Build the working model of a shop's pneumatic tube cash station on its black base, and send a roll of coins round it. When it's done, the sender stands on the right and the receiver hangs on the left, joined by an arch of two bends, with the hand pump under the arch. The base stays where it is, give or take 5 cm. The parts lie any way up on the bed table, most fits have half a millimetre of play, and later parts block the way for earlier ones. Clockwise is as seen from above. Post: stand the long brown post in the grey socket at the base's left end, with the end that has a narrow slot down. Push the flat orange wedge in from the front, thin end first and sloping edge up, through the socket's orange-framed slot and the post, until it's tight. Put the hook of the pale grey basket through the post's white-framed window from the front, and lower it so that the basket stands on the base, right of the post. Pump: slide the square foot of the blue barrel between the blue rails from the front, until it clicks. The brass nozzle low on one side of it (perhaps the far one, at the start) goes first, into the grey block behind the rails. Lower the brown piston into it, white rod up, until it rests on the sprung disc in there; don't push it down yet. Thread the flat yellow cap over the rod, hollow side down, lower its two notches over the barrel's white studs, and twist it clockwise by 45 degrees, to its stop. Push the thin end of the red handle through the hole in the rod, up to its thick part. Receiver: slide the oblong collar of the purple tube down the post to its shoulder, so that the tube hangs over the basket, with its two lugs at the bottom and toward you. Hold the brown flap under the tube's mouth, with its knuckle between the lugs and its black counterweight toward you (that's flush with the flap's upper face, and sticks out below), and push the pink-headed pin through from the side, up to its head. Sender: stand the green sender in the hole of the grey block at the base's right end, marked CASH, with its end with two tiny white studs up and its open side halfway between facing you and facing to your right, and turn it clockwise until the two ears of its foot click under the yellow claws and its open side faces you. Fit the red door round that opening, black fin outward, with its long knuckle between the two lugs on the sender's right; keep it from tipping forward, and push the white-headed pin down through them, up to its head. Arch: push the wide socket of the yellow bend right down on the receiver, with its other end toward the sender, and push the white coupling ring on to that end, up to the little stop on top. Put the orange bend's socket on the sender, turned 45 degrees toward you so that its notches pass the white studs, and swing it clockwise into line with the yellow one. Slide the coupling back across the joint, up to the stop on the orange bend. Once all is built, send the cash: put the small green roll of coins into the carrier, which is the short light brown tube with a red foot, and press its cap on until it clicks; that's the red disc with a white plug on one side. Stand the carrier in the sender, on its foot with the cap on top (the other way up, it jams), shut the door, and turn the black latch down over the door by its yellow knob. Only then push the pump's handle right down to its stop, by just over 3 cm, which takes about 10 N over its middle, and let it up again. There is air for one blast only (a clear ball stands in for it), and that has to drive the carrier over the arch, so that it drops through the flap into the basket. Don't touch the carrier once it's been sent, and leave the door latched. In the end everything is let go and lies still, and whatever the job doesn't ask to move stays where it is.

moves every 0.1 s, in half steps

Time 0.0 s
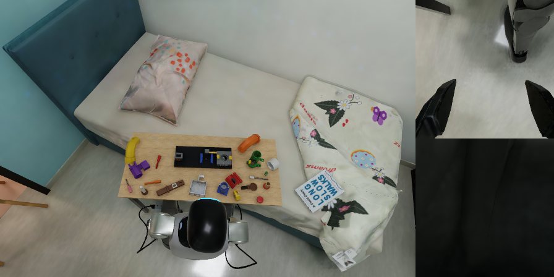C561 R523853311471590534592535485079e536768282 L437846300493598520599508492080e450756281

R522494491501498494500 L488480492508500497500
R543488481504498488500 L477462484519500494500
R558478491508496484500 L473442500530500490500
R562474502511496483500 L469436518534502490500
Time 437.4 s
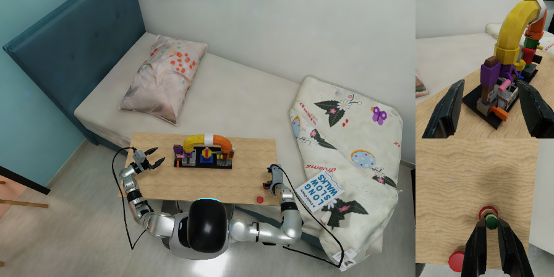C561 R582770336498586551600500504013e578713274 L450742362578500563563500422060e436746292

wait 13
R500504500
R500506500
R500506500
R500508500
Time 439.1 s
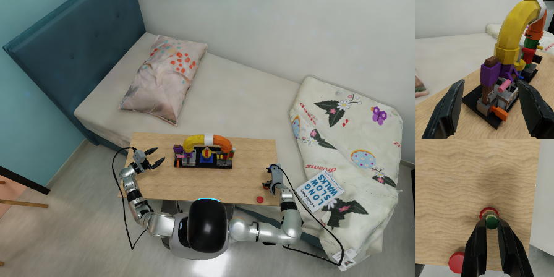C561 R582771336497586551600500505013e578713274 L450742362578500563563500422060e436746292

R500508500
R500508500
R501510498
R501514494
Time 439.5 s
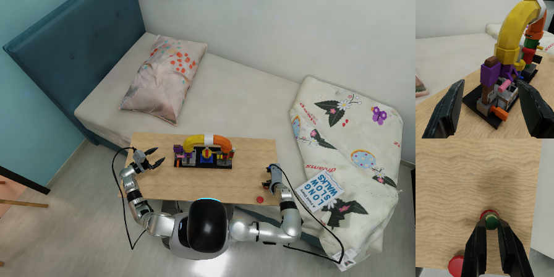C561 R582771337497585553600500506013e578713274 L450742362578500563563500422060e436746292

R502514492
R503512490
R502512487
R503512486495502502490
R503512486495502502490
R504512487494502499490
R504512487494502499490
R503512486493502501490
R502512487495502502490
R502512487493502501490
R502512487494502499490
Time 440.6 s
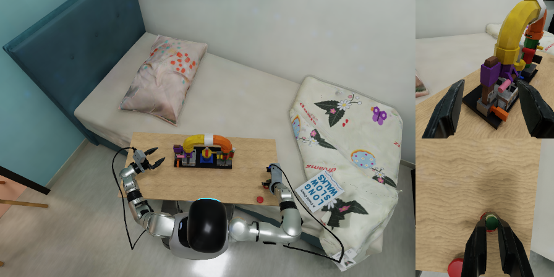C561 R582771338497584554600499506013e578713274 L450742362578500563563500422060e436746292

R503512486494502499490
R503512486495502502490
R503512486495502502490
R504512487493502501490
R504512487493502501490
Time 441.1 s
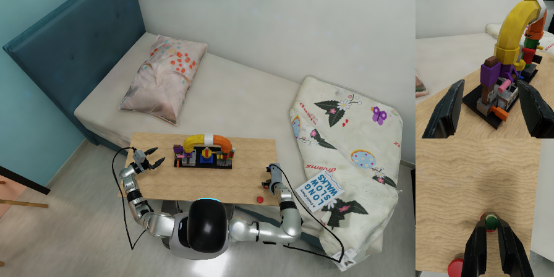C561 R581771338497584554600499506013e578713275 L450742362578500563563500422060e436746292

R504512487493502501490
R504512487493502501490
R503512486493502501490
R503512486494502499490
R504510487494502499490
R504506487493500501490
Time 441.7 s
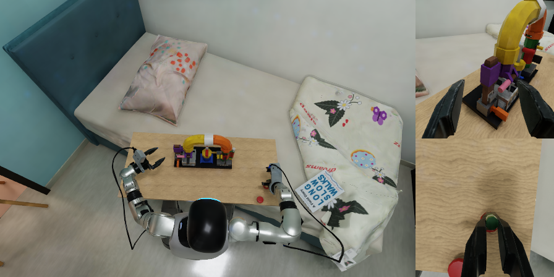C561 R581771338497584554600500506013e578713275 L450742362578500563563500422060e436746292

R504502488493500501490
R504500488
R504500491
R503500495
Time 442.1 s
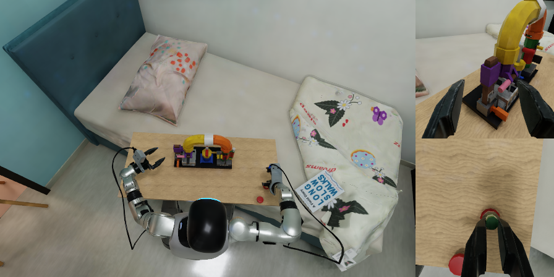C561 R581771337497586551600500506013e578713275 L450742362578500563563500422060e436746292

R503502495
R503502495
R504502496
R504504493
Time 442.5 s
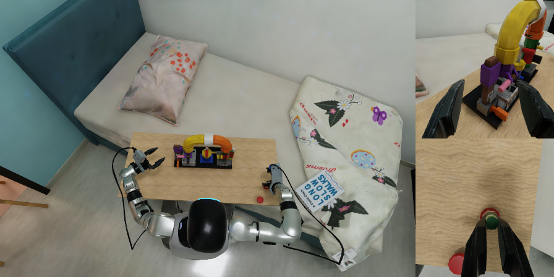C561 R582771337497586551600500506013e578713274 L450742362578500563563500422060e436746292

R503504495
R502504496497500501490
R504506497
R504510497
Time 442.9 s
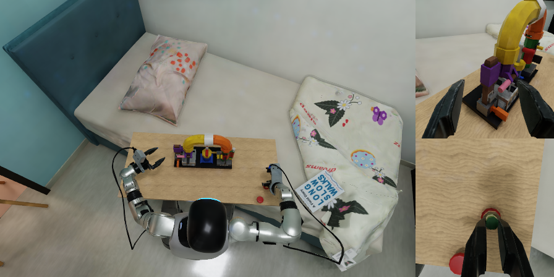C561 R581771337496586551600501507013e578713274 L450742362578500563563500422060e436746292

R505512498500502500490
R504514497
R504508497
hold
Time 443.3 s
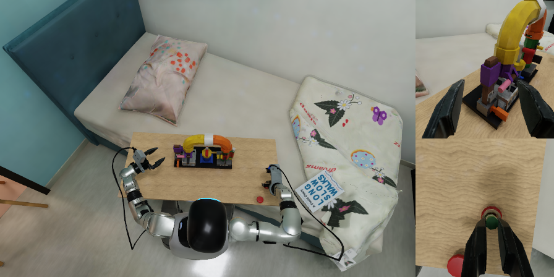C561 R581773337496586551600500508013e578713275 L450742362578500563563500422060e436746292

R503502499
R503502499
R504502497
R504502497
hold
R504502497
R504502497
R503502499
hold
